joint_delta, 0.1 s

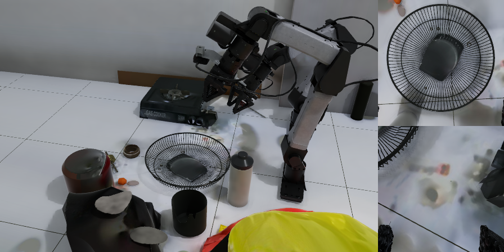R joints 25 61 40 -30 -7 -1, 255 -35 133, 51 37 -78, 50 -86 -9, 67. L joints 12 77 100 -83 7 10, 281 225 319, 50 -1 -87, 1 -100 2, 94. Camera 58 1126 775, 26 -81 -53, -95 -31 0

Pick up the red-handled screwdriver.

R331558585304506500495
